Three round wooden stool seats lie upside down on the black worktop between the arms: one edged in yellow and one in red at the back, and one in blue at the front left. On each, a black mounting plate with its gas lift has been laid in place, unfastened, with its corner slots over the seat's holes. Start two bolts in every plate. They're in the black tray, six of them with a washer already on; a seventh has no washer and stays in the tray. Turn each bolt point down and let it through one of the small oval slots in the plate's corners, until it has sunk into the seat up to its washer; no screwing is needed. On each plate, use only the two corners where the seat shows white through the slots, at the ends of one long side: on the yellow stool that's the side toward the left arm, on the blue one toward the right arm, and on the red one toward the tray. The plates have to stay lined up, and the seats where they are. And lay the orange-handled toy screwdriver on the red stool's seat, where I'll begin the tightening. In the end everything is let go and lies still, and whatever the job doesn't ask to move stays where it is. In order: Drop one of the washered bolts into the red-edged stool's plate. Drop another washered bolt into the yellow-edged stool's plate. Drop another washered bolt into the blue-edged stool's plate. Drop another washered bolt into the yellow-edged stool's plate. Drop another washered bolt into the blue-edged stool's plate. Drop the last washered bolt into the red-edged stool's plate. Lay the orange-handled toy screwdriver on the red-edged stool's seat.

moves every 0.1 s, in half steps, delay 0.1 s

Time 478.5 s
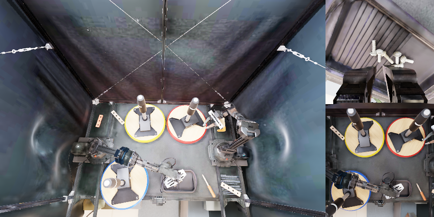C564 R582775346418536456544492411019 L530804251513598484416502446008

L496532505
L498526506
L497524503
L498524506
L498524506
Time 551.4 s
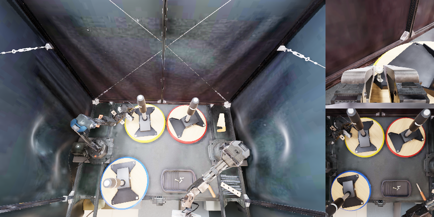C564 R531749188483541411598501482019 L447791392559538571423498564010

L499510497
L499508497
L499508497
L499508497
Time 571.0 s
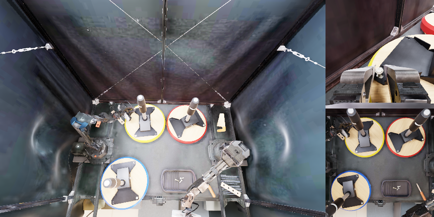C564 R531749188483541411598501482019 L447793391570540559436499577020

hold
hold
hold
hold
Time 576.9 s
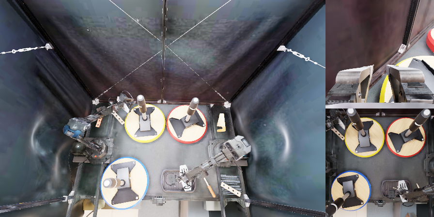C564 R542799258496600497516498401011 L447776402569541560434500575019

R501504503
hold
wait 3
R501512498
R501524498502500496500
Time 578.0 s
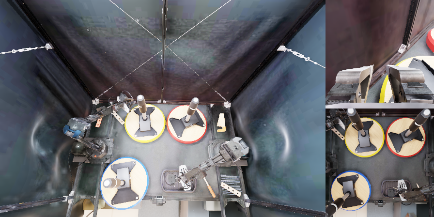C564 R542804259498600499516499401011 L447776402569541560434500575019

R501514498
R499514497
R501516498499500497500
R501510498
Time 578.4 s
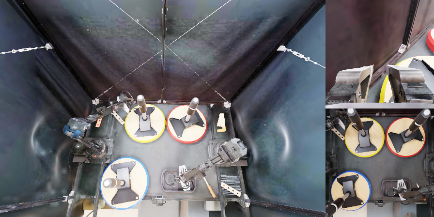C564 R542807259499600499516499401011 L447776402569541560434500575019

R501508498
R498506499
R500504500
hold
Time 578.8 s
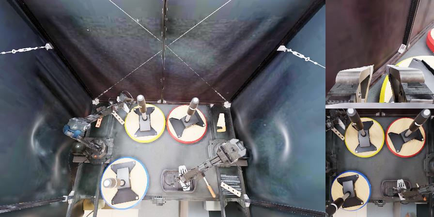C564 R542808259500600499515499401011 L447776402569541560434500575019

hold
hold
hold
hold
hold
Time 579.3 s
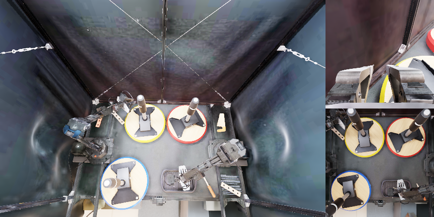C564 R542809259500600499515499401011 L447776402569541560434500575019

hold
hold
R500500500503500499489
R500500500503500499489
hold
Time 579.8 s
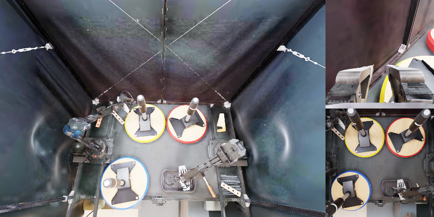C564 R543809259500600499516499401004 L447776402569541560434500575019

R496498498
hold
hold
hold
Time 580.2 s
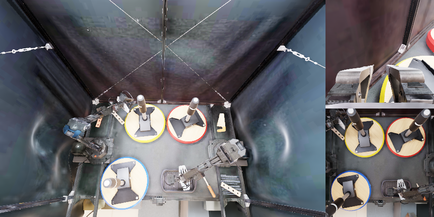C564 R543809259501600500516500401004 L447776402569541560434500575019

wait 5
R499492497
R501486498
R499468497
R500452496
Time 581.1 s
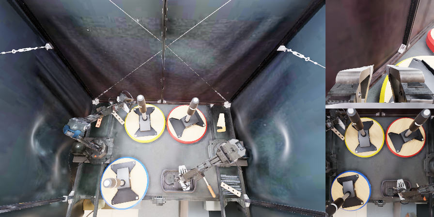C564 R543808259502600501515500401004 L447776402569541560434500575019

R490444504494500508496
R485442511493500512496
R485474515497500507496
R489502517500500500496
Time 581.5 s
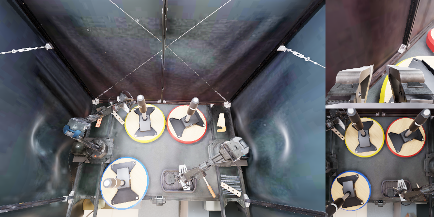C564 R541802260499600499515499401004 L447776402569541560434500575019

R492518514502498496496
R493524510502498494496
R493520506
R496516505
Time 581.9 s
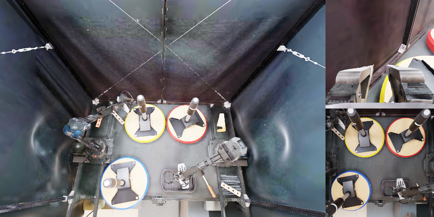C564 R541804262501600500515500401004 L447776402569541560434500575019

R496510500
R497510501
R499512502
R501512503
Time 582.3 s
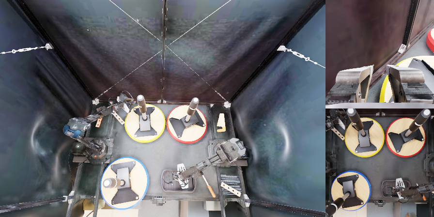C564 R540806262501600500515500401004 L447776402569541560434500575019

R500510504
R502508505
R503506503
R505506504
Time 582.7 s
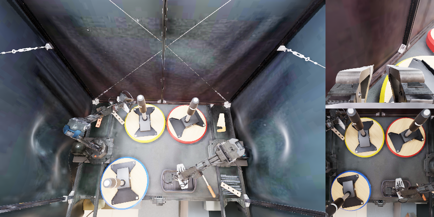C564 R539808261500600500515500401004 L447776402569541560434500575019

R504504506
R504504506
R507504505
R504504506
R506504507
R505502504
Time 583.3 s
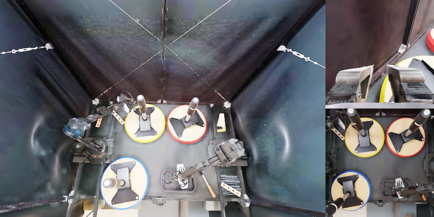C564 R539808262500600500516500401004 L447776402569541560434500575019

R504500502
hold
hold
R500498500500500500517
R502498501500500500517
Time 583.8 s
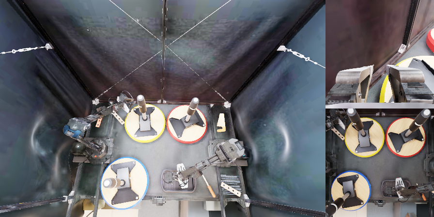C564 R540808262501600500516500401005 L447776402569541560434500575019

R500498500500500500513
hold
hold
hold
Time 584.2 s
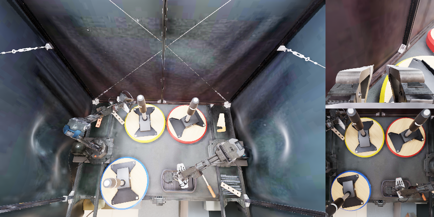C564 R540809262501600500516500401020 L447776402569541560434500575019

hold
R494496500501500492500
R488494497502500486500
R480496496504500480500
R477500497504502480500
R484502497504502486500
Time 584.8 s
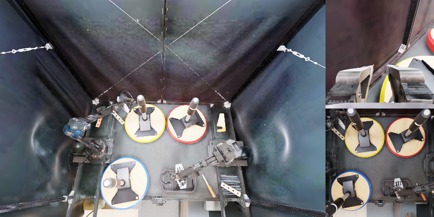C564 R539807262512599503516501401020 L447776402569541560434500575019

R484502497502500486500
R480500496503500484500
R484502497501500487500
R489504500500500494500
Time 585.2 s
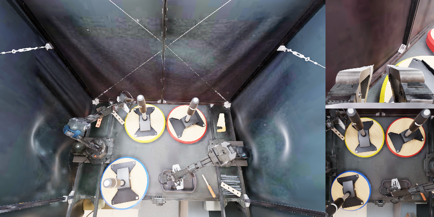C564 R537808262519598504516501401020 L447776402569541560434500575019

R492506499
R494506498
R492506499
R494504498
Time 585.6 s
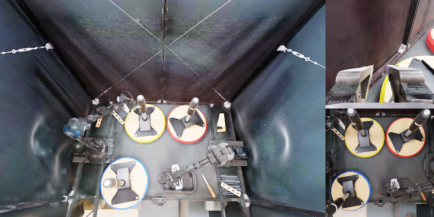C564 R537808262521598504516501401020 L447776402569541560434500575019

R494504500
R493502497
R494504498
R494502500
R496500500
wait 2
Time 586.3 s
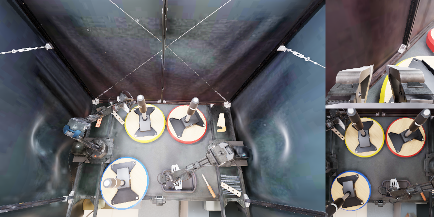C564 R536809261521598504516501401020 L447776402569541560434500575019

hold
R500500500500502500480
R498500499500502500480
R500500500500500500489
R500500500500500500489
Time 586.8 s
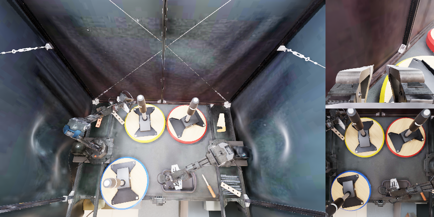C564 R536809261521598504516500401011 L447776402569541560434500575019

R500500500500500500489
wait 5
R500492500
R502486501
R500470500
R499454497
R475436502502504512490
R459428509502508520490
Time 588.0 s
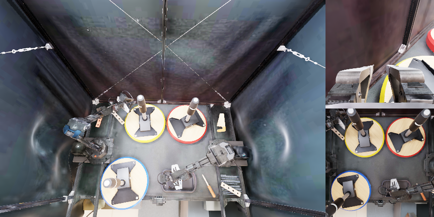C564 R536805262522597504516501401011 L447776402569541560434500575019

R440432514504512532490
R428438517504514536490
R440454514503512529490
R435458514504512532490
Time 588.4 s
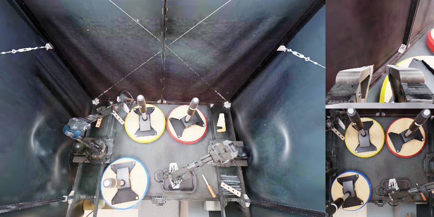C564 R526796264506600506508506400011 L447776402569541560434500575019

R427456514503514538490
R440462514502510531490
R435460516503510534490
R428460517504514536490
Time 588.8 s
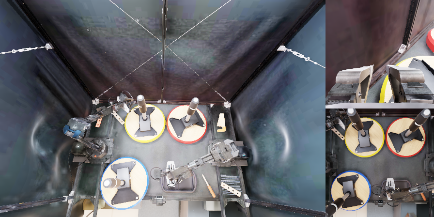C564 R517793266492599509501509400011 L447776402569541560434500575019

R441462512502510531490
R437462515504510532490
R426460516505514539490
R441464512504510532490
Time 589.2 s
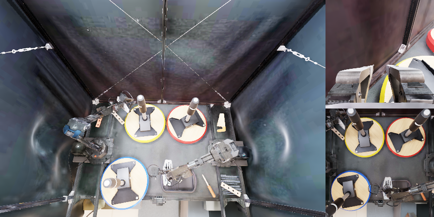C564 R506790269475596513491511401011 L447776402569541560434500575019

R438468513504510532490
R426468516504512536490
R443478513504510528490
R439480515505510528490
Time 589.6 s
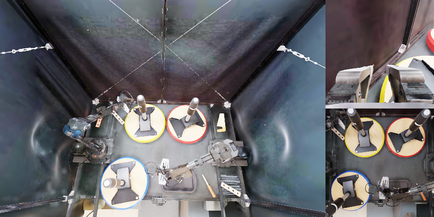C564 R496785272458589518482511402011 L447776402569541560434500575019

R429480518507512534490
R442482514505508528490
R440482514505508530490
R428480517505512535490
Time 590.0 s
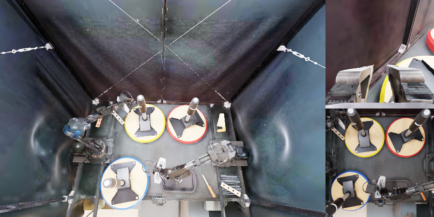C564 R486783275446581524473510404011 L447776402569541560434500575019

R444484513504510526490
R440482514507508529490
R428482517507512535490
R445484512506508526490
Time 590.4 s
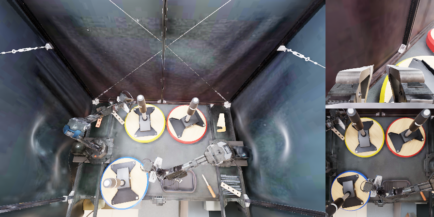C564 R475782277435569530464506407011 L447776402569541560434500575019

R441484512507508529490
R432484517507510534490
R444486513508508527490
R451488514508508523490
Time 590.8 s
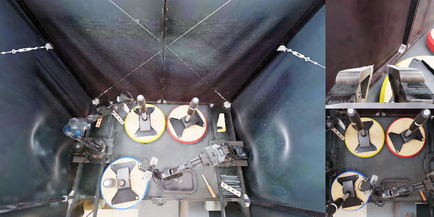C564 R465782280426556537457502410011 L447776402569541560434500575019

R451490512507508525490
R454488511505508524490
R460488511507506520490
R473484508505504515490
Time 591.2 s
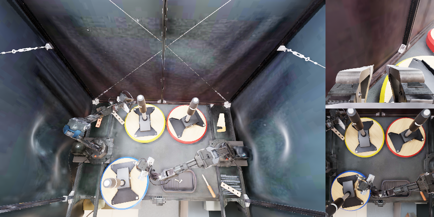C564 R458782282422546542453499412011 L447776402569541560434500575019

R479490504503502512490
R483492504502502512490
R485496505502502510490
R483496504502502510490
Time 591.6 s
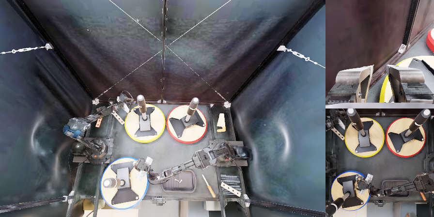C564 R454783283420541543451497413011 L447776402569541560434500575019

R484496506502504510490
R485494505502504510490
R488492502501502509490
R491484501501502507490
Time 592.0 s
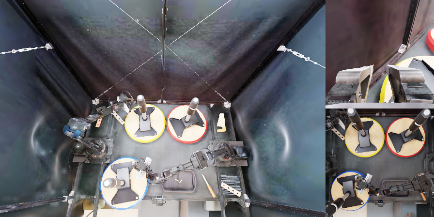C564 R452785283419538545450496413011 L447776402569541560434500575019

R493484501
R496484500
R497484501
R497486501
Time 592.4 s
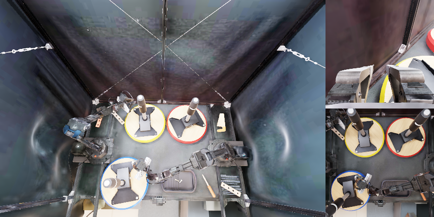C564 R452785283419537546450496414011 L447776402569541560434500575019

R497486501
R497484501
R498488499
R498490499
R499494502
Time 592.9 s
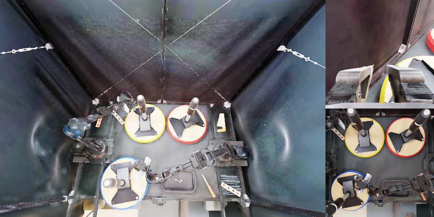C564 R451785284419536546449496414011 L447776402569541560434500575019

R500492500
R499494497
R500494500
R500494500
R501494498
hold
hold
R501496498
R499496497
hold
hold
R499496502
R501496498
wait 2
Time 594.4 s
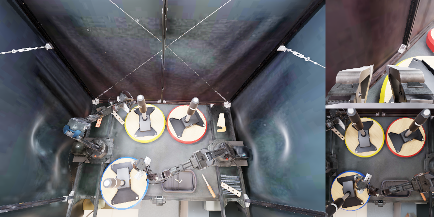C564 R451784284419536546449496414011 L447776402569541560434500575019

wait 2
R502512501499500497490
R502522501
R502530501500500496490
R504536502500500494490
R504538500500500494490
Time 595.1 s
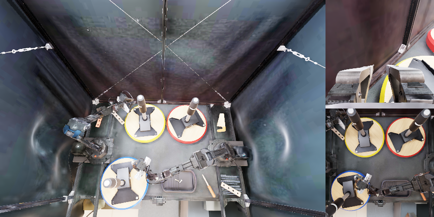C564 R451784284419536546449495414011 L447776402569541560434500575019

R504544500501500492490
R504544500501500492490
R504546500501500492490
R504544502503500493490
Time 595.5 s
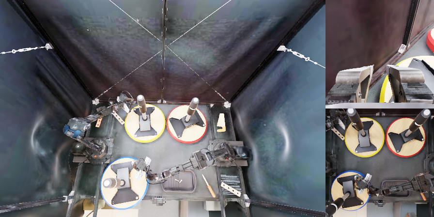C564 R452785284419537546449494414011 L447776402569541560434500575019

R503544503503500493490
R504544502503498493490
R504542502503500493490
R504542502503500493490
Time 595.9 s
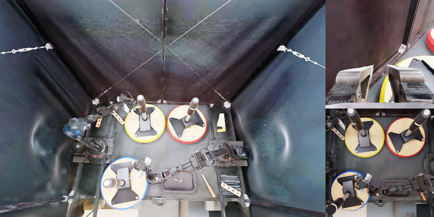C564 R452786283419538546449495414011 L447776402569541560434500575019

R505542504503500493490
R504542502503498493490
R504544502503500493490
R503542503503500493490
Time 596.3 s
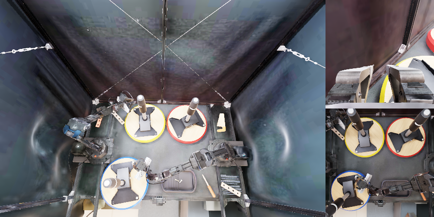C564 R452788283420538546449495414011 L447776402569541560434500575019

R504538502503500493490
R504534502502500494490
R504534502
R504532502
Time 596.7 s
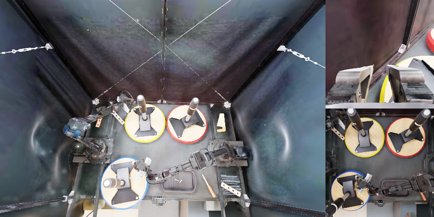C564 R452789284420539546449496414011 L447776402569541560434500575019

R504526502
R502516501
R502512501
R500506500
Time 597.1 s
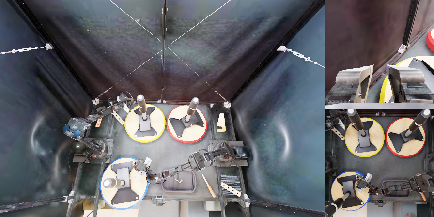C564 R452792284421540546449498414011 L447776402569541560434500575019

hold
R500504500
R501506498
R500506500
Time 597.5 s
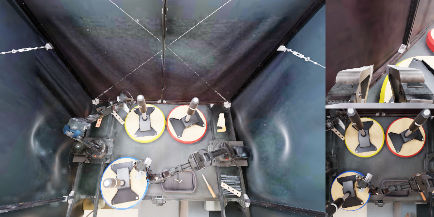C564 R452793284421540546449498414011 L447776402569541560434500575019

hold
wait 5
R501500498501500498514
R501500503500500500508
R500498500500500500505
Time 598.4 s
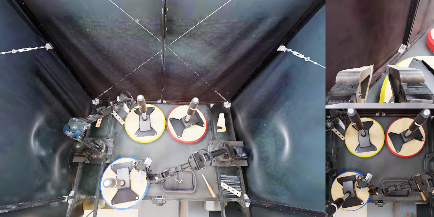C564 R452794284421540546449498414016 L447776402569541560434500575019

hold
hold
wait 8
R515488495496504500500
R531476489490508498500
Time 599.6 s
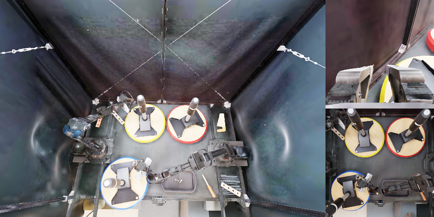C564 R453794284421540547448498414019 L447776402569541560434500575019

R552470479479518498500
R567464470471524496500
R572460463466528499500
R574466464463530500500
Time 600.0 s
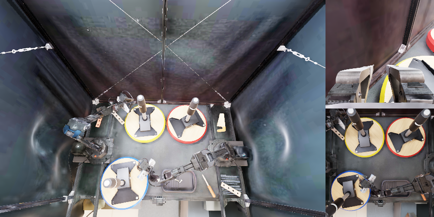C564 R461792283429549551438491422019 L447776402569541560434500575019

R574474468464530498500
R573478472464530498500
R571480471464530498500
R572482469464530498500
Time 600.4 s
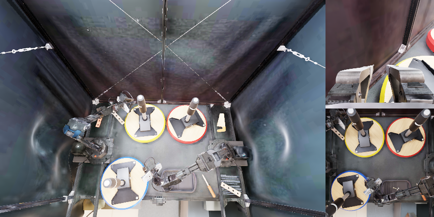C564 R473790278440561552424477439019 L447776402569541560434500575019

R573486472464530498500
R572486469464528498500
R571488471465528496500
R569490471467528497500
